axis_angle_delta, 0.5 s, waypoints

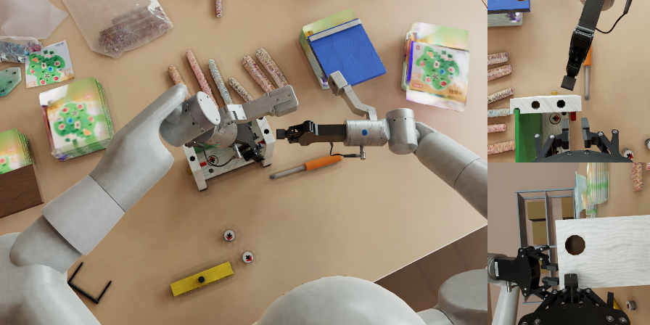R 434 -122 164, 31 95 0, -1 0 -100, 0. L 425 -61 194, 2 -47 -88, -100 -5 0, 16. Camera 130 64 1126, 27 -9 -96, -32 -95 0

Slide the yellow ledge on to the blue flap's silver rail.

right position: 0.1 -1.0 -0.1; rotation: -0.56 0.03 -0.83 0.6
left position: 0.1 0.8 0.9; rotation: 0.69 -0.70 0.20 0.4; gripper: 1.8
